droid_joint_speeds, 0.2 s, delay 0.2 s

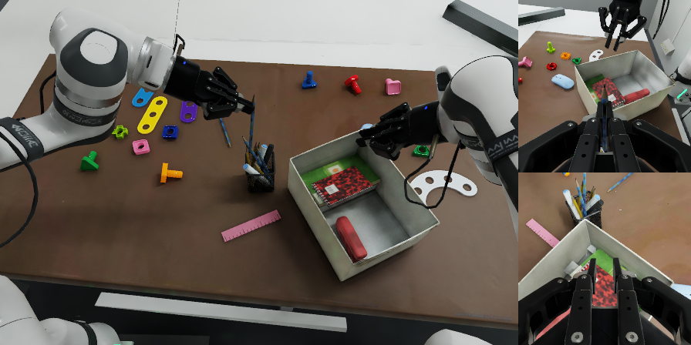R joints -23 -36 25 -144 64 115 -94, 435 -209 264, 25 66 -71, 93 -36 -1, 21. L joints -46 -14 18 -126 -64 123 93, 451 37 323, 0 -87 -49, -100 -4 8, 6. Camera -8 -38 847, 51 6 -86, 9 -100 -2

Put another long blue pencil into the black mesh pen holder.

[0.00, 0.00, 0.00, 0.00, 0.00, 0.00, 0.00, 0.76, -0.01, 0.07, 0.01, 0.04, -0.06, -0.06, 0.16, 1.00]
